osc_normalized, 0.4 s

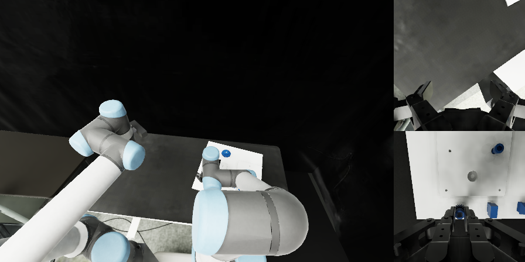R 357 -108 49, -1 0 -100, -27 -96 1, 13. L 336 247 307, 3 0 -100, -68 -74 -2, 85. Camera -127 -43 964, 70 1 -71, 3 -100 3

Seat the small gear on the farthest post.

[-0.002, 0.001, 0.123, 0.000, 0.003, 0.000, 0.99, 0.000, 0.000, 0.000, 0.000, 0.000, 0.000, -1.00]
